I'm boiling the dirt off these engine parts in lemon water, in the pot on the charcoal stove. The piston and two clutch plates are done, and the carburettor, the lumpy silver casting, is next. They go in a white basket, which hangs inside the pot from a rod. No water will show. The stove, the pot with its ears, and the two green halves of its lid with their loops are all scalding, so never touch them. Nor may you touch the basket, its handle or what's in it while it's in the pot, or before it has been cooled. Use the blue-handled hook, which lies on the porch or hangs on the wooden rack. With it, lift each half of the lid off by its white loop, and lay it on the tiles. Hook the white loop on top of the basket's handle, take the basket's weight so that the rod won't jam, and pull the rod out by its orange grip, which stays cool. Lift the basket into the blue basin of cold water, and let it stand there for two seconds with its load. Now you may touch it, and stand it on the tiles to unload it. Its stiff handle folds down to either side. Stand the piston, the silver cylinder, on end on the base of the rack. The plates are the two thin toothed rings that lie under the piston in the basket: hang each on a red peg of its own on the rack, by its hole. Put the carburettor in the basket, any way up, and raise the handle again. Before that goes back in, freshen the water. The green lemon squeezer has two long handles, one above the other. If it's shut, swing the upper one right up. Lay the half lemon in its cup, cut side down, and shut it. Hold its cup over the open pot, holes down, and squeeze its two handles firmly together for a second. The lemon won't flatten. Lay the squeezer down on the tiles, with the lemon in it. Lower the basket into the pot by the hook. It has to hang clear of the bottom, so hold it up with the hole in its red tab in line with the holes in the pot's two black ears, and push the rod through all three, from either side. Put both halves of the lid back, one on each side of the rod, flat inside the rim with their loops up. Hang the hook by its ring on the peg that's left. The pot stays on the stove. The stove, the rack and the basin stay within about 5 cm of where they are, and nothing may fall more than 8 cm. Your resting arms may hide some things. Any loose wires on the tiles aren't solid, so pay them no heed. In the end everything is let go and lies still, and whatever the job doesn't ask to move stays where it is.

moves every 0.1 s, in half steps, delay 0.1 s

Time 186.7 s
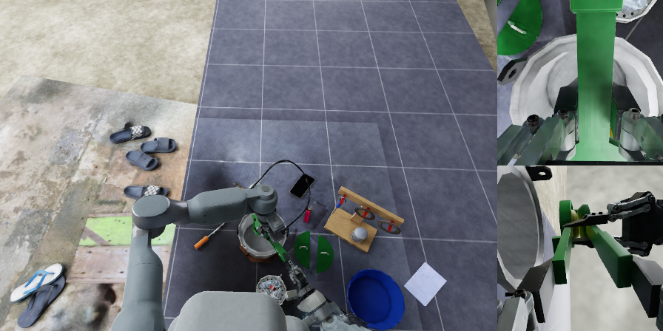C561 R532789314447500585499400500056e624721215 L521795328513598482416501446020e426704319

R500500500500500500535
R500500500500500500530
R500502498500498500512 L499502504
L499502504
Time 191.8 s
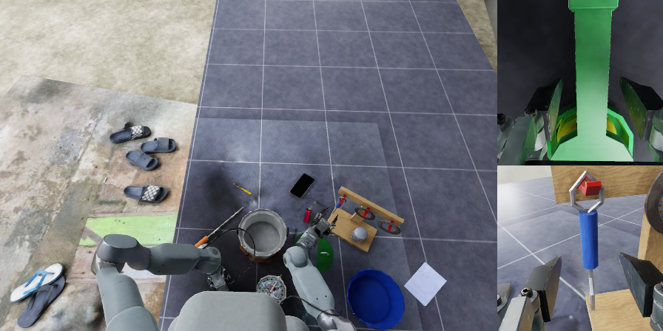C561 R597819368566517573574501433051e573765235 L467857289511597480413499451050e393724295

R501496504 L496422517
R500496502 L497422515
L500442510
L504462507
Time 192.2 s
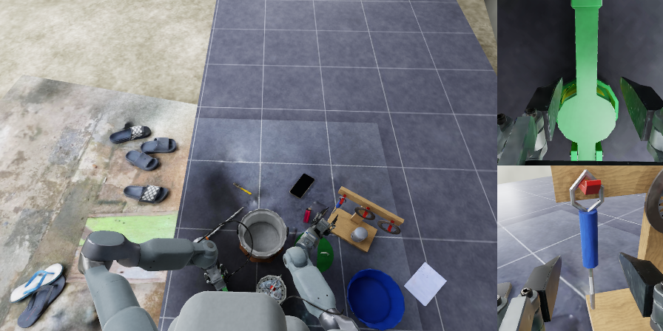C561 R597819369566517573574501433051e575765235 L466844293511597480413499451050e388716295

L502482500e492498492
L500492500e494504493
hold
L501500496
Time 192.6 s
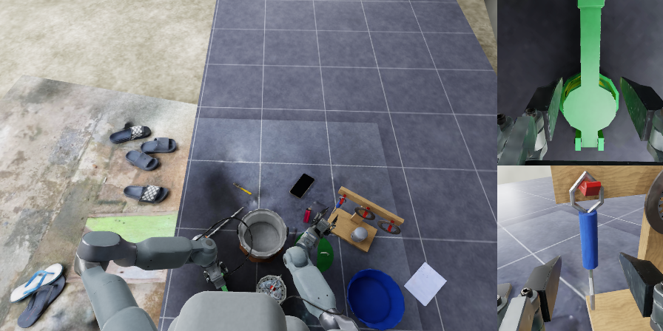C561 R597819369566517573574501433051e575765236 L466840294511597481413500450050e386715295

L501500496
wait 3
R509504512
R520506522
R538508540
R551508551500502498500
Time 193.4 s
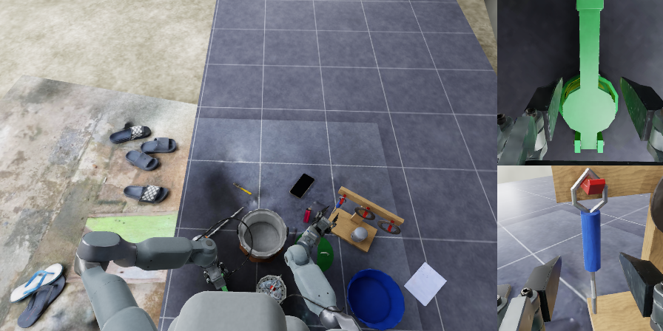C561 R599820372566517573574501433051e575764238 L466840293511597480413500451050e386715295

R552506547
R542508537
R526508523
R518504514
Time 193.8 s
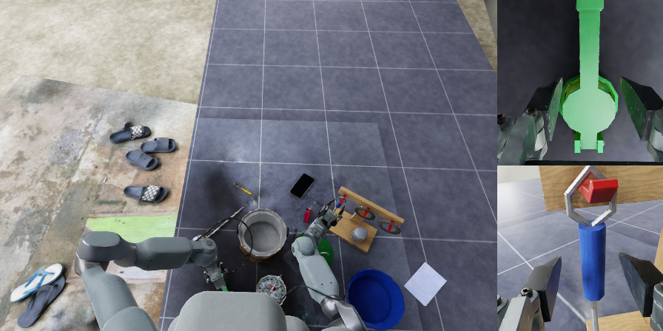C561 R608821380566517573574500433051e575763246 L466840293511597480413500451050e386715295

R506502507500502500460
R503502503500502500460
R500500502500500500460e505498505
R502500501500500500479e507496504
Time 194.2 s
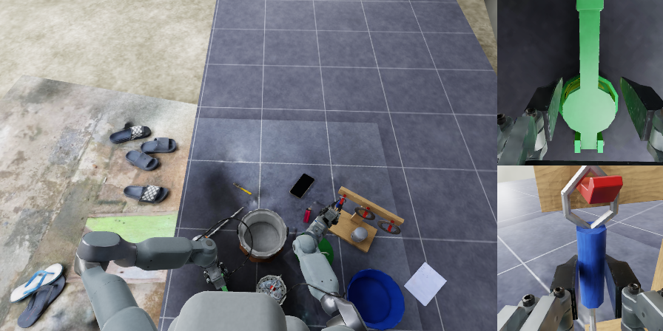C561 R609822381567517572574499432021e575763248 L466840293511597480413500451050e386715295

R500500502500500500481
R500500500500500502481
R500500500500500500481
R500496500
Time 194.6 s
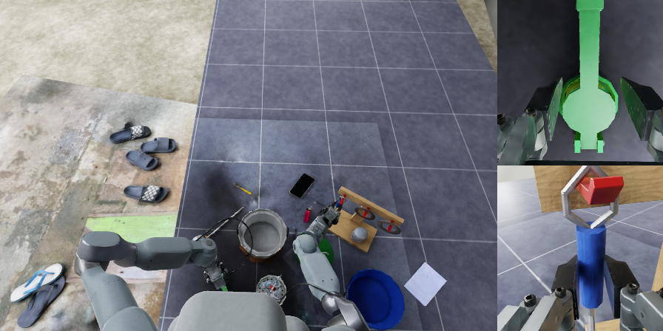C561 R609822381567517572574500432020e576763248 L466840293511597480413500451050e386715295

R500494500
R495490495
R493488487
R485490479
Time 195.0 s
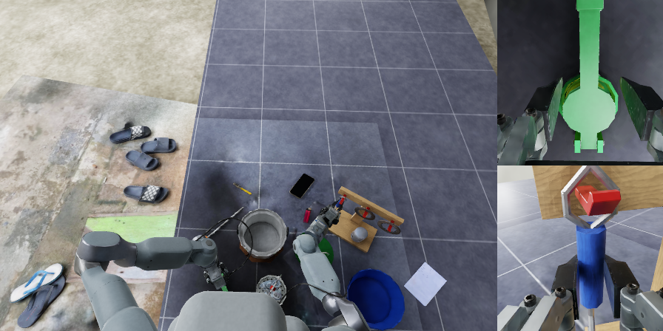C561 R609820381567517572573499432020e576763247 L466840293511597480413500451050e386715295

R479490474
R474492467
R473490463
R467494457
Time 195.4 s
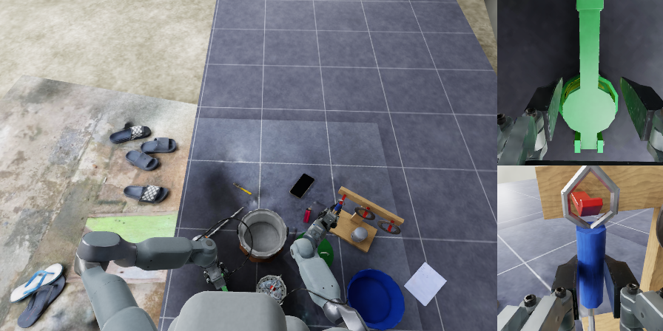C561 R605818375567517572573499432020e578763242 L466840293511597480413500451050e386715295

R464494451
R470498460
R479498472
R489498488
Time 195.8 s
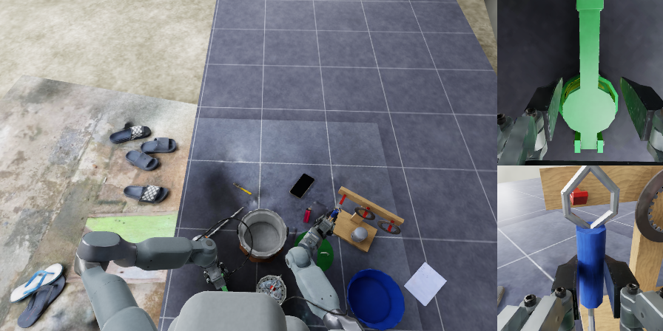C561 R600817367567517572573499432020e578764235 L466840293511597480413500451050e386715295

R495502497
hold
hold
R491496490500494500490 L495500505500496498500
R483492479500488500490 L492502508499490496500
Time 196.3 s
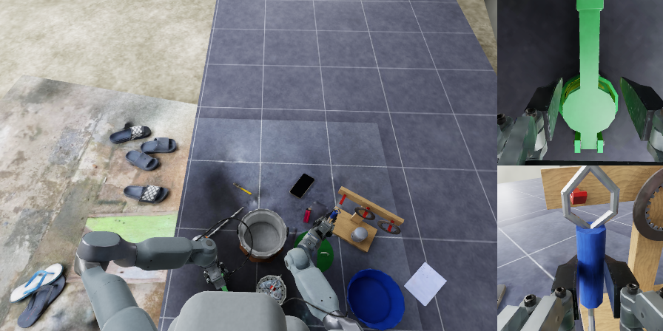C561 R599817366566517573574499433020e579763232 L466840293511597480413500450050e385715294

R460484452500472500490 L482506519500476490500
R439476432500460500490 L474508527498464484500
R425470409500450500490 L457510537495454481500
R410462400500444502490 L456512541496448476500
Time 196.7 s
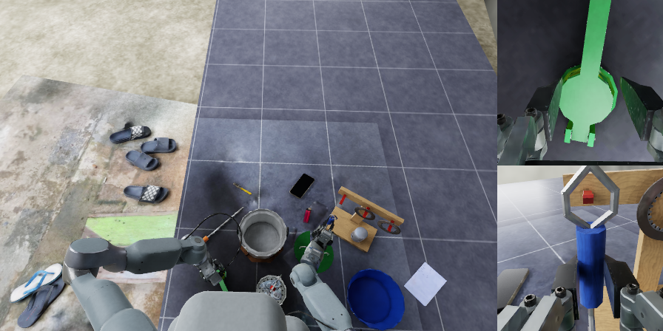C561 R590813356550516585587499450020e590756220 L463841297524596482424507435050e379713287

R408460392499440502490 L452514547496444476500
R406458393499440502490e585392426 L451516543495446479500
R411460394498442500490e573392443 L452516547497446478500
R413460393498442500490 L451514545496446476500e474508444
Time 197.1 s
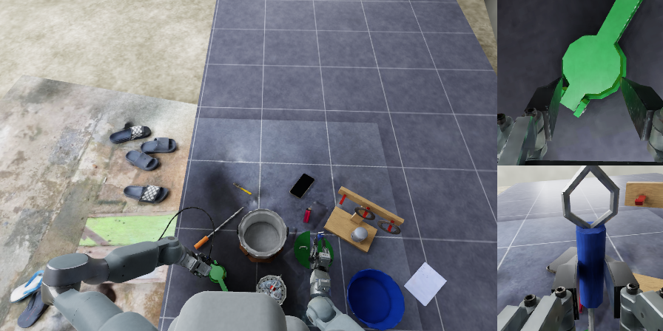C561 R571806335510517598600499490020e609736205 L456843306545589493456515411050e370712275

R418458396500442500490 L447516544494446477500e479510447
R413460393500442500490e556400501 L447516546495446479500
R412464391498442500490e545408506 L447516546497446478500
R417462394498442500490 L447516544497446478500
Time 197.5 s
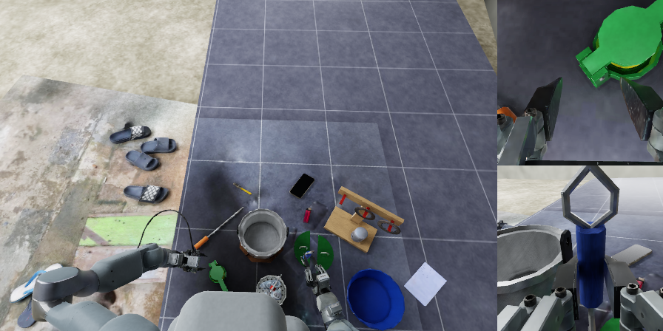C561 R553798314469517593595499532020e622715204 L448844315560579511496516401050e367714266

R420460398500442498490 L446518542495446479500
R417460394498442499490 L446516542497446478500
R423466403498448500490e515448513 L446516542497446478500
R432468415499454502490e505466495 L450516541494446477500
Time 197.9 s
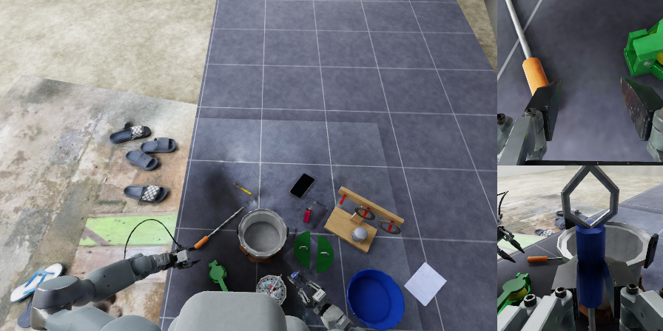C561 R536790292434519573574499568020e630700210 L438846324564569533536511407050e366717261

R458476446500470500490 L457514537497454480500
R474482469502482500490 L460514532498460482500e508532471
R487490487500492500490 L473510523497472488500e506526474
R495496495 L479506515498482492500
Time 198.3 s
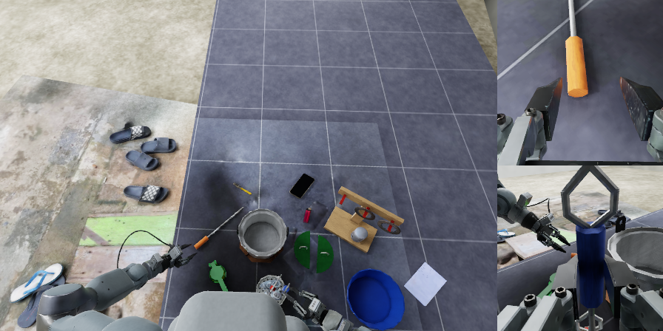C561 R528787282421519558559499581020e631695210 L431849331561561551564501423050e368723257

Re497504486 L490502511501490496500
Re494504485 L495502503
hold
L497500503
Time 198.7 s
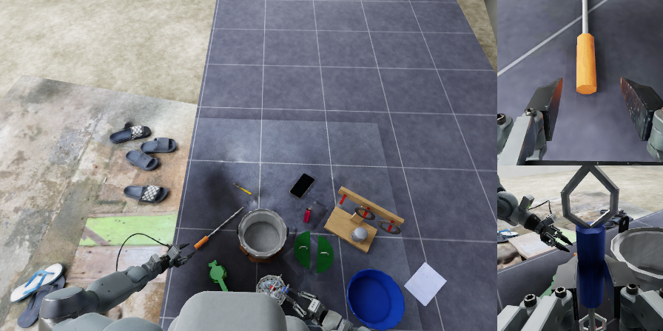C561 R527786281421519558559499581020e630695209 L429849332559560554568499427050e368724255

L497500503
L497500503
hold
hold
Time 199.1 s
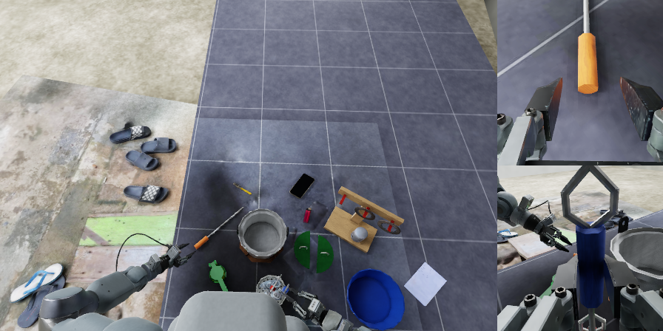C561 R527786281421519558559499581020e630696209 L429849332559560555568499427050e369725256

hold
R500506502 L508508508
R500514502 L516516517
R499528504 L533532533
R495540505e472550453 L540544548
R485532514e470552452 L539542544
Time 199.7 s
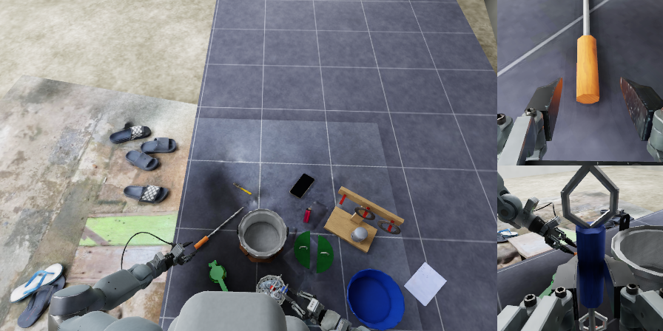C561 R526789281420519557558500581020e628699206 L434854336559559555568499427050e372730258

R480520527 L527534537
R474502531 L510524524
R471492525 L506512517
R477480514e490508484 L500506508499500502460e504508493
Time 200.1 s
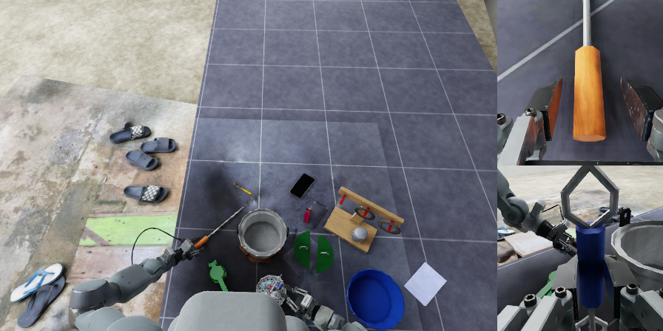C561 R522793286421520558559499581020e624707200 L440860342559559555568499427050e379737262

R485470508e494494485 L499502504499500502460e500504490
R495464503 L500486500500500500460
R498460500 L503472497500502500479
R498452499 L500444500500502500479
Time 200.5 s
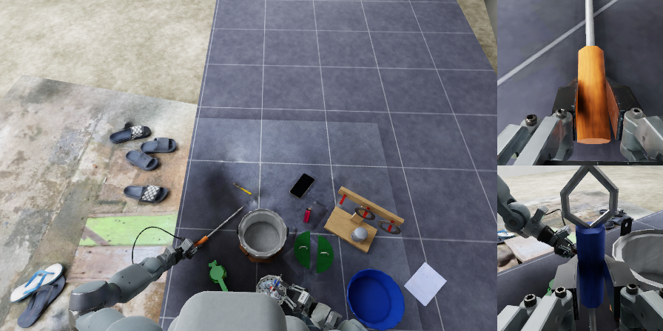C561 R520789287421520558559499581020e624706198 L440859343558560554569499427022e378736261

R495436503e513456503 L505422503500500500479
R491428504e510454500 L509428504
R493430504 L516446500
R493444504 L512474499
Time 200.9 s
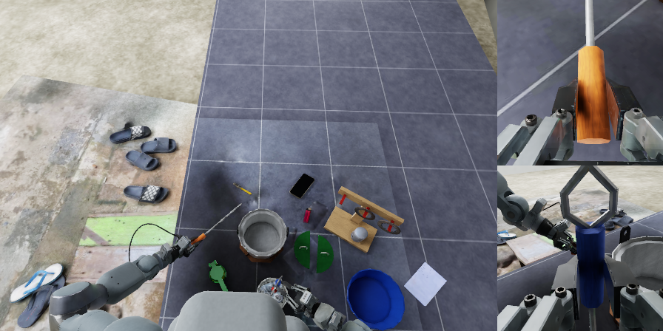C561 R521780286421521558559500581020e627697200 L439848343558561555569499428022e372728259

R490456502 L505488503
R492470502e494494485 L503496503
R493478504e491504481 L501496504
R495486505 L500496502
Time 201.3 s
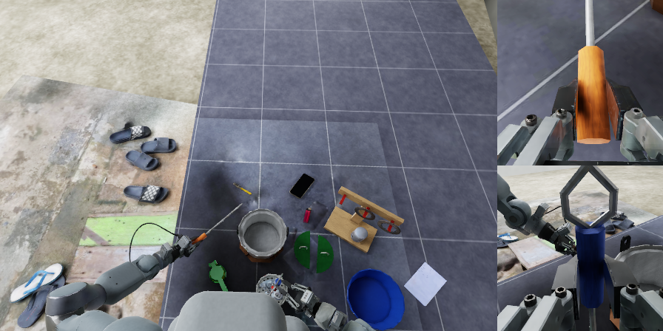C561 R520775286421521557559500581020e628692201 L440846343558561554569499427022e370727258

R495486505 L500496502
R495486505 L500496502
R495486505 L500496502
R495486505 L500496502
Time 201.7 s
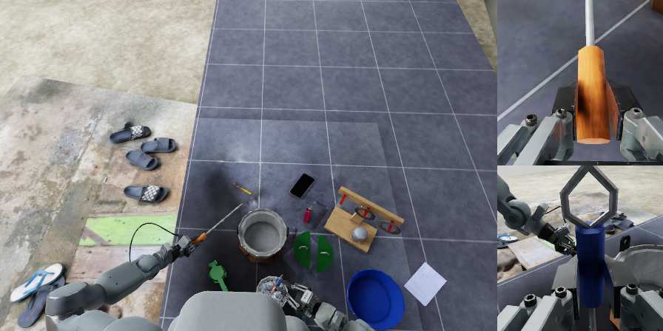C561 R520775286421521558559500581020e627693200 L440846343558560554569499427022e370727258

R495486505
R495486505
R495488503
R496490501
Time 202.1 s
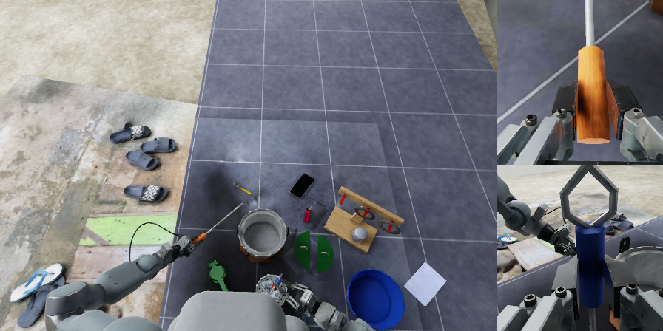C561 R520774287421520558559499581020e627693200 L440845343558560554569499427022e370726258

R498494500
R498496500
hold
hold
hold
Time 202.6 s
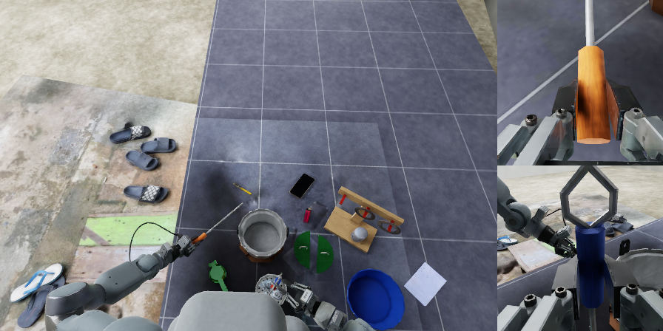C561 R520774287421520558559499581020e627693199 L440845343558560554569499427022e370726258

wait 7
Re488508474
Re473518449
R503502503e465524439
R505502503e463524441
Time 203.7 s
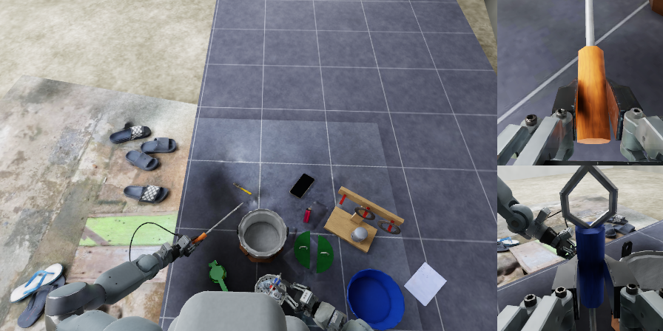C561 R519773286420519557558499581020e624696193 L440845343558560554569499427022e370726258

R505502505e462524443
R505502505e458526446
R505500505e455526449
R505502505e453528450
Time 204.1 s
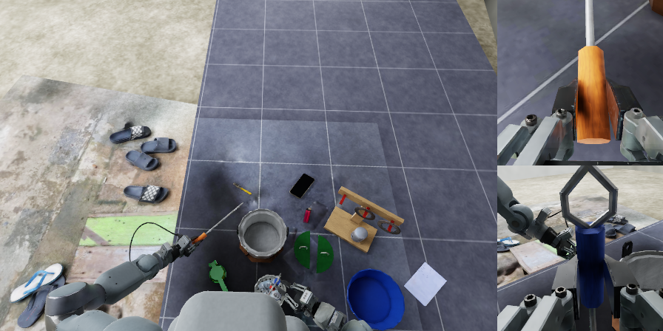C561 R519773286420519557558500581020e616701182 L440845343558560554569499427022e370726258

R505502505e452530454
R503500505e449530457
R505502505e447530459
R505500505e446530462
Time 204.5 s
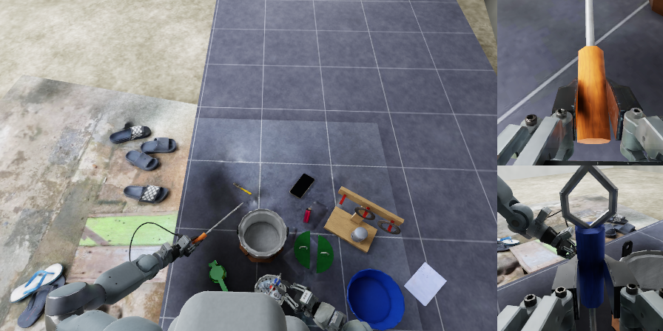C561 R519773286420519557558499581020e606707173 L440845343558560554569499427022e370726258

R505500505e445530466
R505502505e441532469
R503500505e440532471
R505500505e439532476
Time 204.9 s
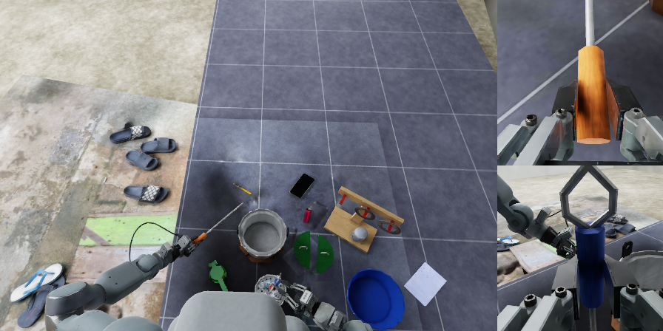C561 R519773286420519557558499581020e594713166 L440845343558560554569499427022e370726258

R505500505e437532478
R503500505e436532482
R503500505e450524487
R505500503
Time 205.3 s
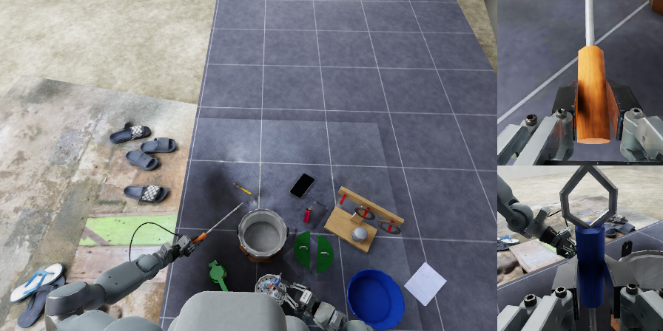C561 R519773287420519557558499581020e583719162 L440845343558560554569499427022e370726258

R505500503
hold
hold
hold
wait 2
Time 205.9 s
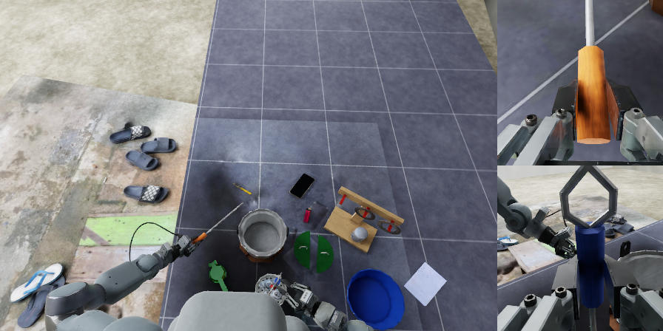C561 R520773287421519558558499581020e580720161 L440845343558560554569499427022e370726258

hold
hold
R502496500 L494494501502504500490
R502492500 L488486503502508500490
R504478499 L467468508502514500490
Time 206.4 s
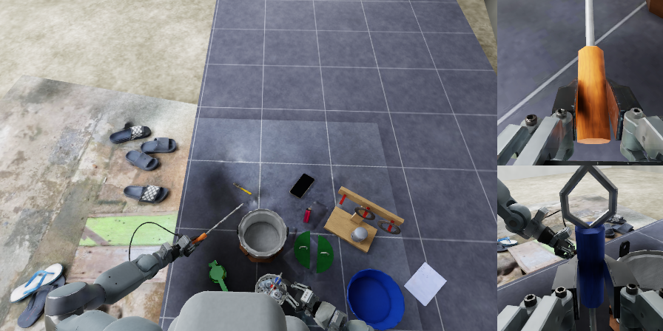C561 R520773287421519558559499581020e580720161 L440845343560560553567499426022e370725258

R506468499502498501490 L453452511504520501490
R510452500 L438438517507528502490
R512446499502496501490 L436430515506532501490
R513430501 L430426519507532502490
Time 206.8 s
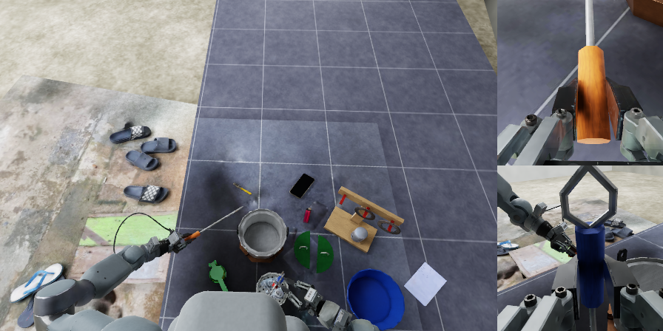C561 R522766287420518557558499581020e582717161 L432834343569559543553501415022e367719259

R517422504502496501490 L429428519507532502490
R518408508503496503490 L436430515509534502490
R519404512503496503490 L436434515509534502490
R515406519 L445440509507536502490e509506519
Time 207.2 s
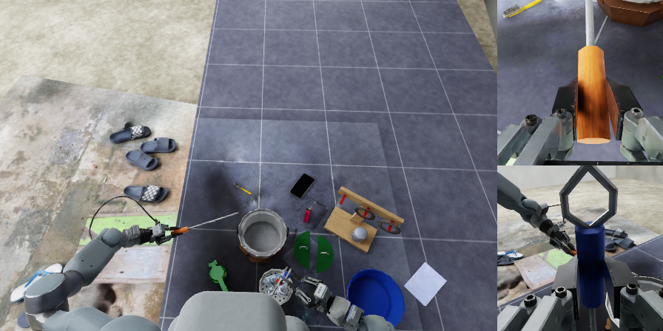C561 R526749289418515556557500582020e586712161 L420820344578557526529505404022e365714262

R512410526504498501490 L453444511507534502490e514514523
R505418538504500501490 L471456509508530500490
R501424549504502501490 L476468502506526501490
R494438561504504501490 L487482499504518501490
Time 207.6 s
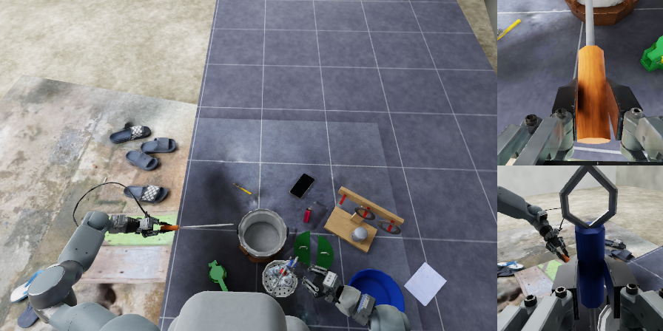C561 R528732296418512556556500583020e592712164 L412810344581557509504509401022e367715266

R488448569502506501490 L495488503504510501490
R479464577502508501490
R472474581502508500490
R467492586500510498490
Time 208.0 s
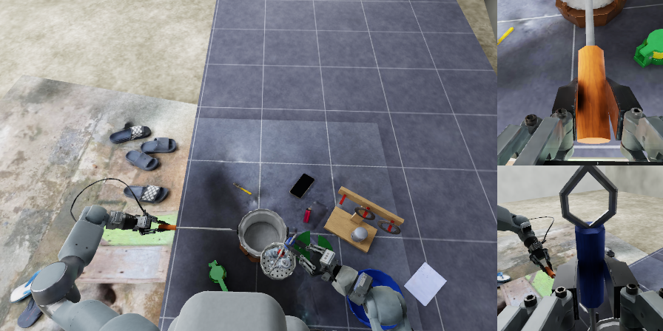C561 R526723311421511561561500579020e602719176 L411807344582558505498511401022e368715269

R463502587500510498490
R460516584497512497490
R462526583497514497490
R464532572499516496490
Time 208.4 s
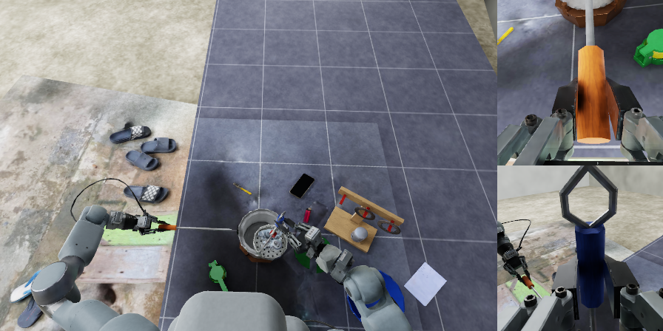C561 R519725329428514568568500573020e613726196 L411808344582558504498511401022e368715269

R468538565499518494490
R473544552497522497490
R477546542498524499490
R480552529498526499490
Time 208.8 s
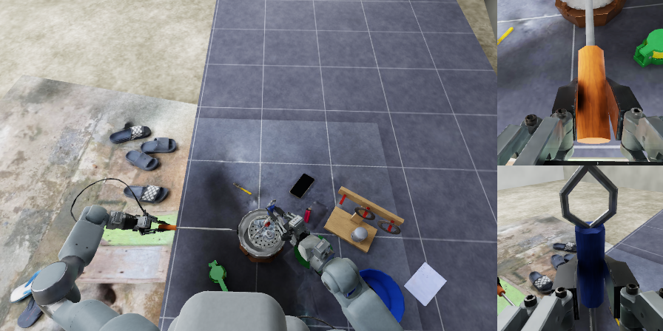C561 R514733341439518577579499562020e612735209 L411808344582558504497511401022e368715269

R485554522500528498490
R490556509500530500490
R493558504500532502490e443540477
R496558499500530502490e441536475
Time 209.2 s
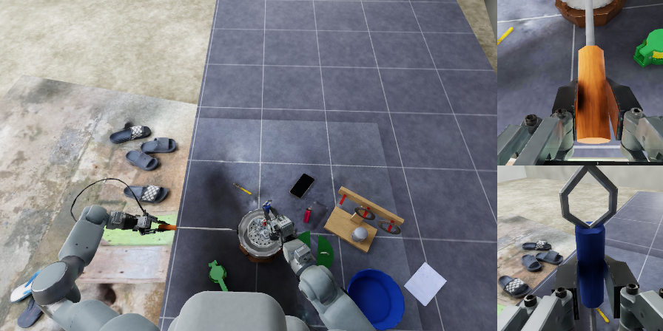C561 R513745345458519589590499543020e601746208 L411808344582558504497511401022e368715269

R495558497500530500490
R497556497500528500490
R495554497500524502490
R498548499500520500490
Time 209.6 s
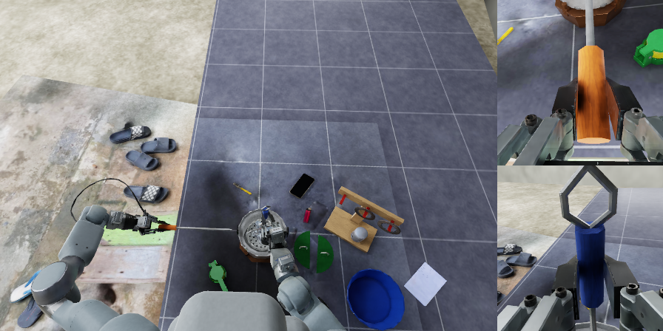C561 R513756345477519595597499524020e588753203 L411808344582558504497511401022e368715269

R498544499500516500490
R498532499502512500490
R500528500502510500490
R500518500502506500490
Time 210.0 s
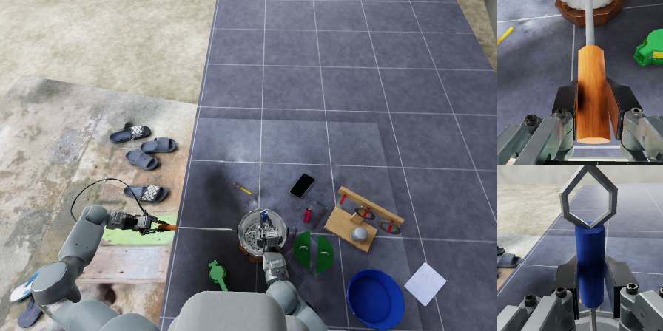C561 R513765345487520597599500514020e581756200 L411808344582558504497511401022e368715269

R500512500
R500502500
R500500500
R500496500
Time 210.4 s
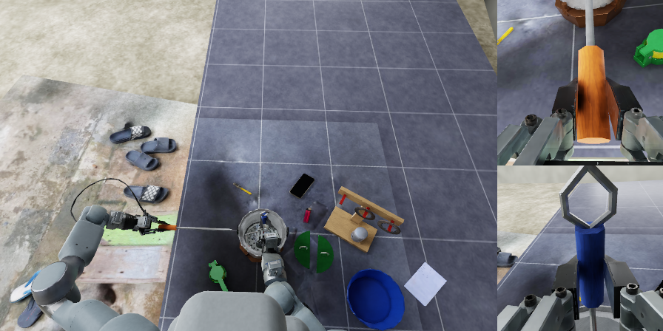C561 R513768345488520597599500512020e579756200 L411808344582558504497511401022e368715269

R500494500
R500492500
R500492500
R500492500
R500492500
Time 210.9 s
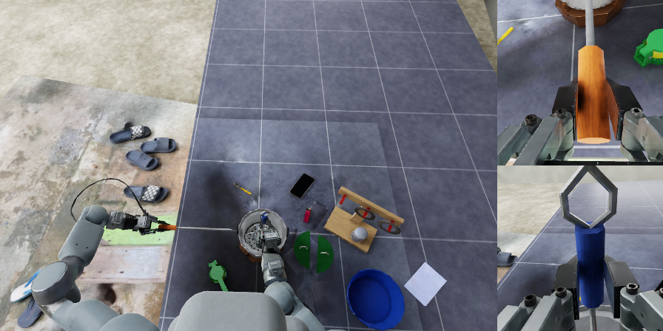C561 R513768345488520597599500512020e579756200 L411808344582558504497511401022e368715269

R500494500
R500496500
hold
hold
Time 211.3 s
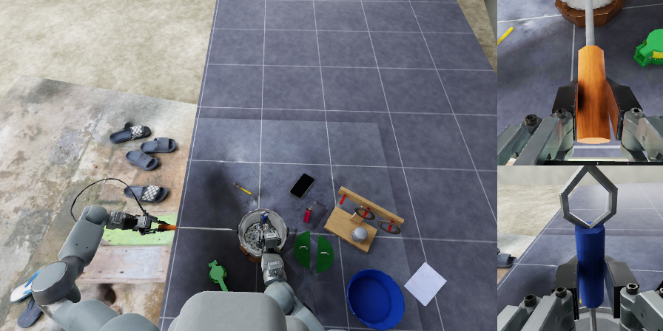C561 R513768345489519597599500512020e579756200 L411808344582558504497511401022e369715269

hold
L502500501
R500498502 L504502501
R501500504 L509502504498500499490
R503500503 L512500507
R503500505 L519500510498502500490
R503500505 L520500507498502500490
R503500505 L532500505
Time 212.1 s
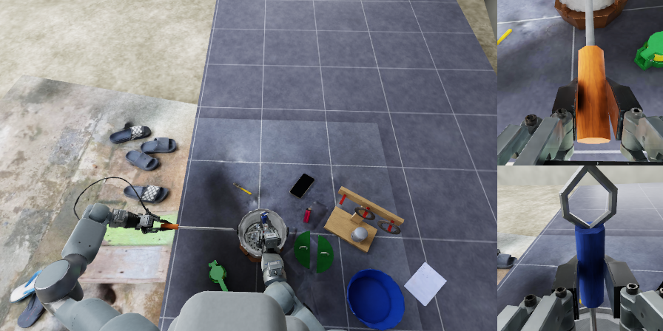C561 R513768345488519597599500512020e579756200 L414808345582557503497510401022e370716271

R503502503 L537500501
R503502503 L533498498
L521500495
L509500496
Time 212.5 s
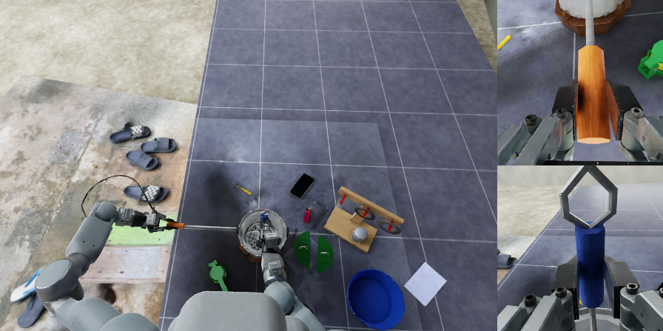C561 R513768346489519597599500512020e579756200 L420808346582557502496510401022e370716271

L503500497
hold
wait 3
L508502498
L516502498
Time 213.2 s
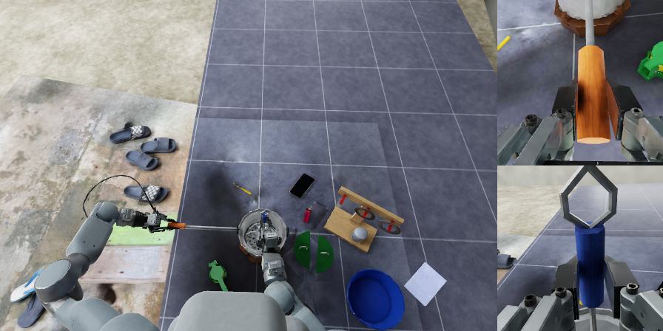C561 R513768346489519597599500512020e579756200 L421808346582557502496510401022e369716271

R500502500 L536502495498500500490
L552500494
L565498495
L568500494498500499490
